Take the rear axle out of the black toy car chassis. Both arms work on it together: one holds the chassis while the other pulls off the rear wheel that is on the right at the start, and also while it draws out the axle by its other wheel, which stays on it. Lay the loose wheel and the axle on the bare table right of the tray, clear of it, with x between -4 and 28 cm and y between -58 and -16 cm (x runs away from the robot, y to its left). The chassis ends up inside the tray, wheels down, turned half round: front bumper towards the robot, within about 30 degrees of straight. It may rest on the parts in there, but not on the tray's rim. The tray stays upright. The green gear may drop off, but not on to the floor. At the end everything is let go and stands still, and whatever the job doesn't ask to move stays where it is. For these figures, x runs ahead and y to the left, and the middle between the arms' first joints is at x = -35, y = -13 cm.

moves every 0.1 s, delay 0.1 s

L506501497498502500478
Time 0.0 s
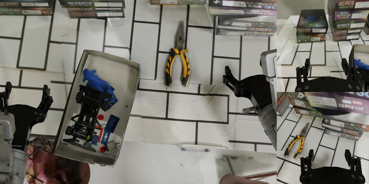C579 R555724309482560578597500523070e589713188 L441724298508528596600502492069e441714156

L512502495495503500478
L523503490492506500485
L531503487489509500500
L523502491492507500500
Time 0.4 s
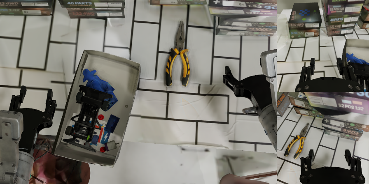C579 R555724309482560578597500523070e589713188 L448726295513537592599500485049e440714156

L523500492493507501500
L528503489490508501500
L526500490492507500500
L522499493494506500500
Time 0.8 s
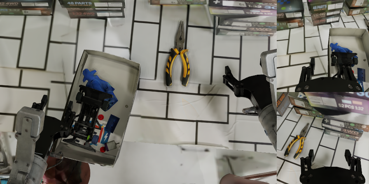C579 R555724309482560578597500523070e589713188 L458727290522550584597499475048e437714158

L519501493494506500500
L516500494495505500500
L513500495496504500500
L512499497497503500500
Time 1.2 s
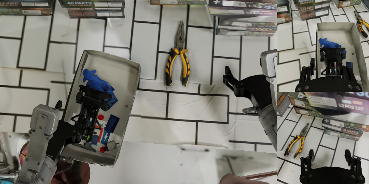C579 R555724309482560578597500523070e589713188 L465728286528557577595496469048e435714162

L508499498498502500500
L507499498498502500500
L507500497497502500500
L508499498498502500500
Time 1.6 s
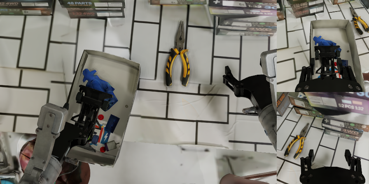C579 R555724309482560578597500523070e589713188 L468729285530560574594495466048e434715164

L508499498498503500500e493500506
L506499498e493499505
hold
hold
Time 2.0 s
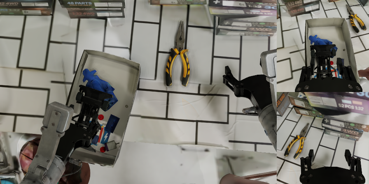C579 R555724309482560578597500523070e589713188 L470729284532562572593494464048e433715166

hold
hold
R499500499499498503461 L500505501
R497500498497495506461 L501511501
R498500497495493510473 L501519501
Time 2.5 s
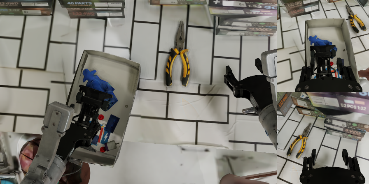C579 R554724309478561576597504525049e591712189 L470730284532562572593494463048e433715165

R497499496494491513492 L501523501
R498499497494490514500e530485506 L501523501
R499499498495491513500e532483507 L501520500
R504500499497495507500 L501513500
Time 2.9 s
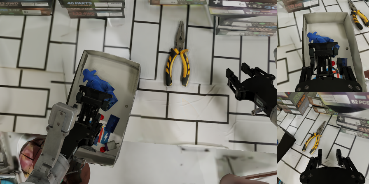C579 R551723307455559567589525538032e598709190 L471737285532562572593494463048e433715164

R501500498496494508500 L501511501
R496500496494491512500 L501510502e496500502
R501500500496495508500e521485508 L501507501e495499502
R501499500497496506500e521484507 L500506502
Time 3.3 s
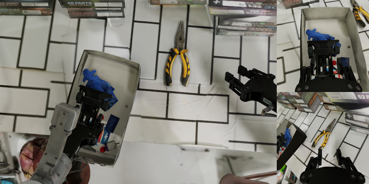C579 R550723305440555558580540544032e606704192 L471741285532562572593494464048e433714163

R498501497496493507500 L500506503
R497501497496493509500 L500507502
R498500498497494508500 L501507502
R498500498497494508500e512488509 L501507502
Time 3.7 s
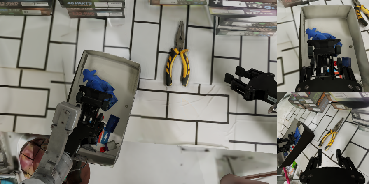C579 R548723304429550550570551549032e612699195 L471744286532562572593494463048e432714164

R500500500498497504500e510490507 L500504501
R502502501
hold
hold
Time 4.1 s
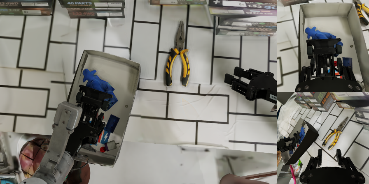C579 R548723304425547546566556550032e615697197 L472745287532562572593494463048e432714164

hold
L500501500500501500460
L500501500500501500460
L499500501500500500463
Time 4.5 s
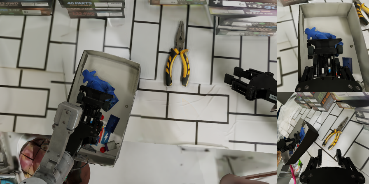C579 R548723304425547546566556550032e615697197 L472745287533562571593494463038e432714164

L499500500499500500463
L500500500499500500463
R499500499 L500496502
R498500498500499501500 L501492504
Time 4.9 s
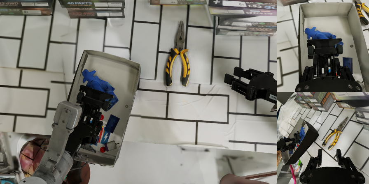C579 R548723304425547546566556550032e615697197 L472745287532563571593494463038e432715165

R494500495499499502500 L503483507
R492500493499499502500 L504475510
R490499492499498503500e504496499 L511472514502502500490
R491499492499498503500e506494500 L517473516502503500490
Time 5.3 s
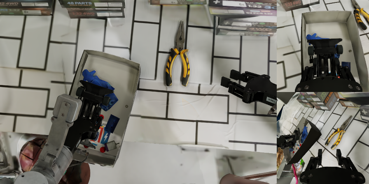C579 R545722302423545544563558551032e614697196 L472739289532563571593494463038e433716169

R493501493499499501500 L526480516502505500490
R492500494499499502500 L532484517503507500490
R493500495 L529490513502507500490
R493500494499498502500 L529490513501507500490
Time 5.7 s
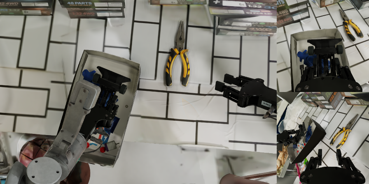C579 R542722300421544543561560551032e616696196 L483732295537561570590496456038e434717179

R493499494499498502500e503496500 L532491514501507500490
R493499495499499502500e504496500 L534490515502508500490
R494500496499499502500 L534491514502508500490
R493500494 L534490515502508500490
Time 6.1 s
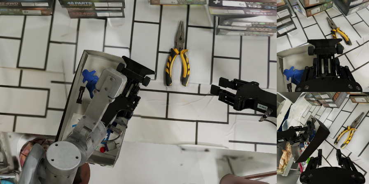C579 R540722298419542540558563552032e616695196 L495730300544560566585496447038e437717189

R494499495499499502500 L534490515502507500490
R493499495 L534490515502507500490
R493499494499499502500 L535490514502508500490e502492531
R493499494499498503500 L533490514502508500490e500491531
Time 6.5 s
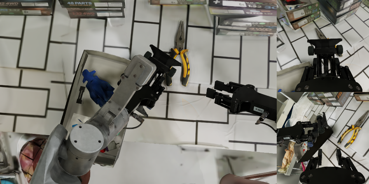C579 R537722296417541539556565552032e616695195 L509727305551559563579497439038e440716200

R493500495e503497500 L527491514502507501490
R495500497 L524492511501505500490
R497500497500499501500 L521493508501504500490
R497499497 L518495506501504500490
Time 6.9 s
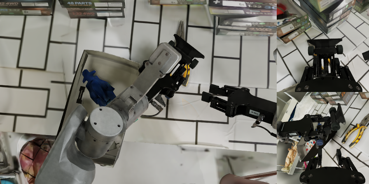C579 R535721294416539537553566552032e616695195 L519724309555558560574499433038e441713209

R498500498 L513496505501503500490e497493514
R498500499 L509497504e495494512
R498500499 L506498504501502501490
R498500498 L507498503
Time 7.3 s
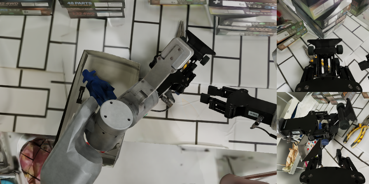C579 R534721294415538537553567553032e616695195 L524723311558557558572499430038e442711214

R498500498499500501500 L507497502500502500490
R498500499 L508497502500502500490
R499500500 L508497503500502500490
Re503497502 L506498501
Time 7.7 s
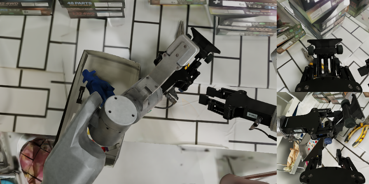C579 R533721293415538536552567552032e616695195 L527723312559557557570500429038e442709216

Re503497502 L503498500e494496505
L502499499e493497504
hold
hold
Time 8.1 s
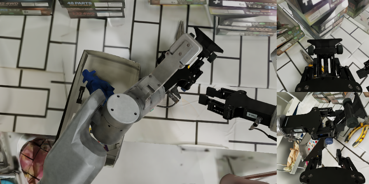C579 R533721293415538536552568552032e617695195 L528722312559557557569499428038e441708218

hold
R493503504
R487507507499499499500
R489504505
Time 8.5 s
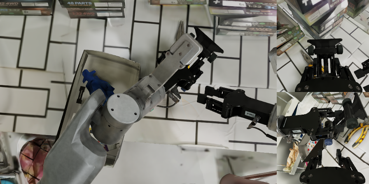C579 R532722294415538536553568552032e616695196 L528722312559557557569499428038e441708218

R491503504
R490505504
R490505504
R492503504
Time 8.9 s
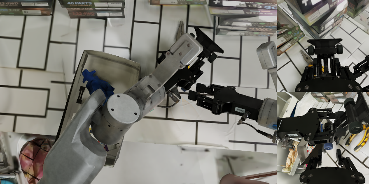C579 R528724296415539535552568552032e613698199 L528722312559557557569499428038e441708218

R495502502
R495502502
R494503502
R493503502e499500506
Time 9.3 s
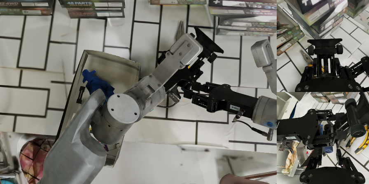C579 R526725297415539535552568552032e612699200 L528722312559557557569499428038e441708218

R493502502e499499506
R497502501
hold
hold
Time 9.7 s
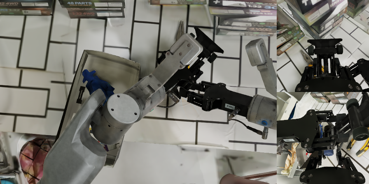C579 R524726298415539535553567552032e611699202 L528722312559557557569499428038e441708218

hold
hold
R500499500499500500468
R500499500499500500468
R500500501500500499480
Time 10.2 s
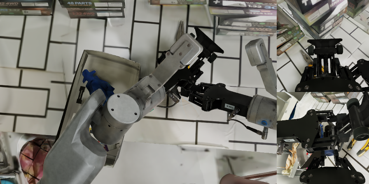C579 R524726298415539535552568552020e611699202 L528722312559557556569499428038e441708218

R500500501500500499481
R500500501500500500481
R503500498
R506500496
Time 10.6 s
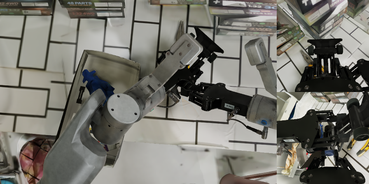C579 R524726298415539535552568552020e611699202 L528722312559557557569500428038e441708218

R508500494
R508500494
R507500494
R506499494
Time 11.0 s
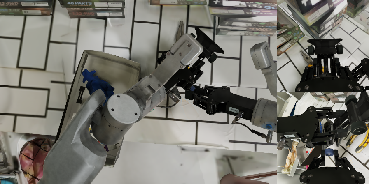C579 R526726296415539535553568552020e613698200 L528722312559557556569500428038e441708218

R505499494
R506499494
R503499496
R501499498
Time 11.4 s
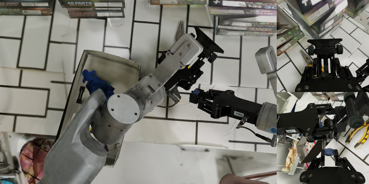C579 R528726294415539535553568551020e615696198 L528722312559557557569500428038e441708218

hold
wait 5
R502502501502498499490
R504504502504497498490
R508510507508495495490 L500500500507507507490
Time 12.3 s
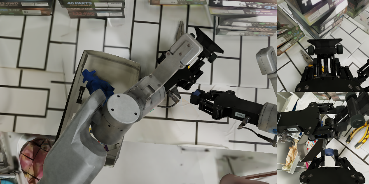C579 R529726294415539534552566554020e616695198 L528722312559557557569500428038e440707219

R511513509512492494490 L500500500513513513490
R513515511514490493490 L499499501522522523490
R514516511514490493490 L499498501529529530490e456456533
R514515512514491493490 L496498502532531533490
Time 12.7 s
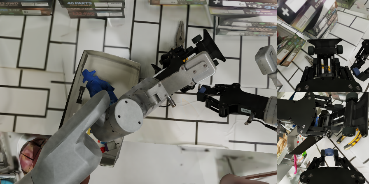C579 R533731297414541531549551570020e618692203 L529722312560557556547532417038e431700225

R514516512514491493490 L496498503532531533490
R514515511514490493490 L498498502531531532490
R514515511514490493490 L498498502531530532490
R514515512514490493490 L497499502531530532490
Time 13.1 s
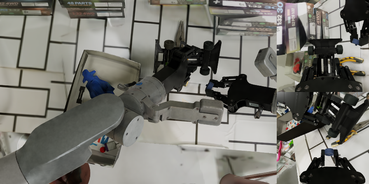C579 R539737300414544527542530586020e618690208 L528722312560557556486577437038e420682237

R513515512514490493490 L498499501531531532490
R511515511514491494490 L498499502530530532490
R509514510511493495490 L498498502527526529490
R506510506507495496490 L499498501518517519490
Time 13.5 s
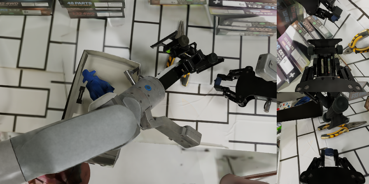C579 R545743304416548524532508594020e617690213 L528722313560557556435575493038e418667243

R502509504504497498490 L500498500515515515490e501487504
R501510502502498499490 L502499499515516515490e502488504
R500511501502498499490 L501500499513513514490
R500509501 L500499500511511512490
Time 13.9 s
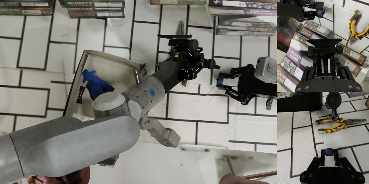C579 R546747306416549524528502596020e616690215 L528721313560557556422559523038e419661245

R500507501 L501499499509510510490
R499507500 L501499499514515515490
R499508500 L501499500520521521490
R498508499 L500499501520520520490
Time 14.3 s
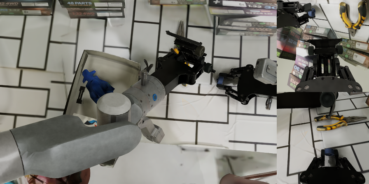C579 R547749306416549524528500596020e614691216 L528721313559558556420538546038e420655247

R499505500 L500499501517516517490
R499502500 L500500500515515516490
L501499499509509510490
L500499500502502503490
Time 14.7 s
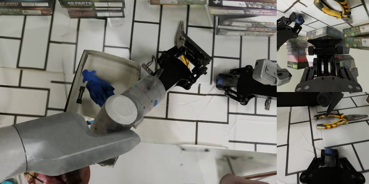C579 R547751306416549524528501596020e614692216 L529721313559557556431500572038e423647249

Le499503499
hold
hold
hold
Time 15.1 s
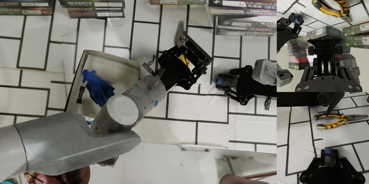C579 R547751306416550524527500596020e614692216 L529721313559558556432499573038e424647249

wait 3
R500500500501500500514
R500500500501500500512
R500500500500500500510
hold
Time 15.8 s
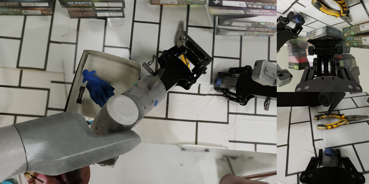C579 R546751306416549524527500596030e614692216 L529721313559558556431499573038e423647249

hold
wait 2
R502496499 L496500498499499501490
R504492499 L492500496497498502490
R506483499 L484498494494495504490
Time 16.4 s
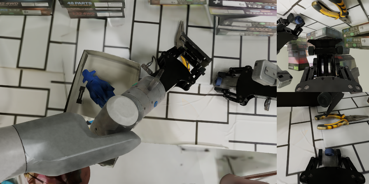C579 R547751306416549523527500596030e614691216 L528721312558559556431499572038e423646249

R506477498499500500500 L478496492491492505490
R496472497496500501500 L476494490490491505490
R485470496494500501500 L475494490491491506490
R486478498497499501500 L485495495495495504490
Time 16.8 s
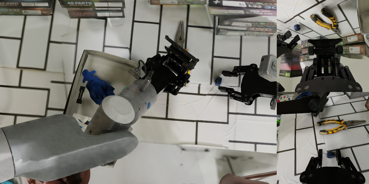C579 R546742304416550521527505596030e617688215 L518721308546571553423502563038e420643247

R484479499496499502500 L488495496495496503490
R478477498493500502500 L483497493493494504490
R475475498494499502500 L483495494494494504490
R474476498494499502500 L483496493493494504490
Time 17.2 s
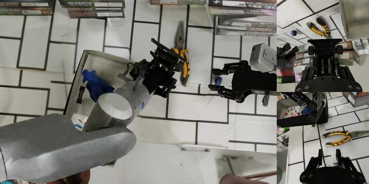C579 R539733304415550517527514595030e617687217 L511721306537578550418503557038e418639246

R473475497493499502500 L481496492493493504490
R474475497494499503500 L483495494494494503490e494497496
R474475498494499503500 L483496494493494504490e495498497
R473475497493499502500 L481497493492493504490
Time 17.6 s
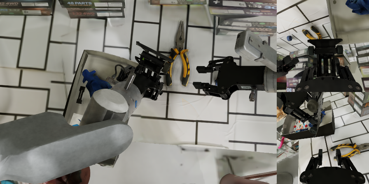C579 R529724303413549511526524594030e614688221 L504720303527585544413503549038e416637245

R474475497494499502500e493497514 L483497494494494504490
R474475498494499502500 L482496495494494504490
R474475498493499502500 L481497493492493504490
R474475498494499502500 L482496495493493504490
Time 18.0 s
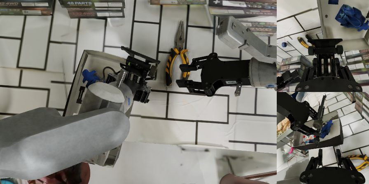C579 R519715302412547505524535591030e611687227 L496719299518591536408502540038e415635244

R478479498495500502500 L485497496495495504490
R481482498496500502500 L487498496496496503490
R485485499496499502500 L489498497496496503490
R488487500497499501500 L490498498497497502490
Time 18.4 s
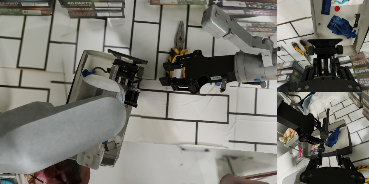C579 R511708301411545501523543588030e607688231 L490719297511595530406500533038e415633244

R490490499498500501500 L493498499498498502490
R492493499498500501500 L494499498498498501490
R494493500 L496499499498498501490
R495493500 L495500499
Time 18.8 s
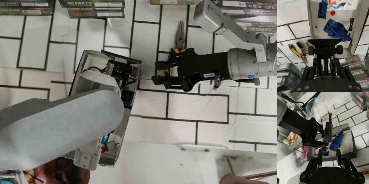C579 R507704301410544499522546586030e605688234 L488718296508596527405499530038e415631243

R494494499498500501500 L496499499499499501490
R494493500 L495499498498498501490
R495494501e501493505 L496499499
R497496501e503493504 L497500500
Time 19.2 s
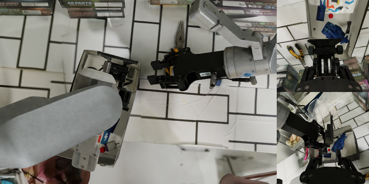C579 R505702301410543498521548585030e603688235 L486718295506597525404499528038e415631243

hold
hold
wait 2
R493504500
R487508501499500499500
